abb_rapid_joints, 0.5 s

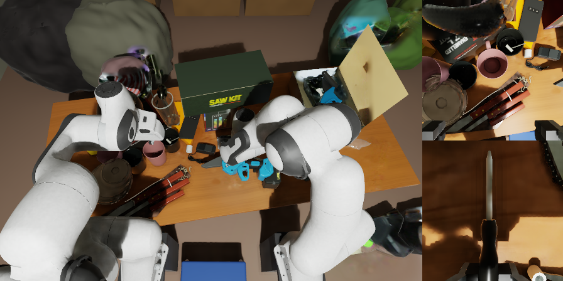R joints 31 26 -3 -139 6 163 66, 423 -88 40, -2 -1 -100, 2 -100 1, 14. L joints -1 -39 -1 -160 -1 120 44, 322 293 315, -2 0 -100, 0 -100 0, 78. Camera -97 20 1119, 47 2 -88, 1 -100 -2
T_ROB_R: MoveAbsJ [30.6,25.9,-3.4,-139.3,5.7,163.5,65.9], vmax, fine, tool0;
T_ROB_R: g_MoveTo 14.2;
T_ROB_L: MoveAbsJ [-0.8,-39.2,-0.7,-159.6,-0.5,119.6,44.4], vmax, fine, tool0;
T_ROB_L: g_MoveTo 77.9;

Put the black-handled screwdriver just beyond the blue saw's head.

T_ROB_R: MoveAbsJ [30.8,30.0,-2.6,-137.4,6.9,167.1,67.1], vmax, fine, tool0;
T_ROB_R: g_MoveTo 9.5;
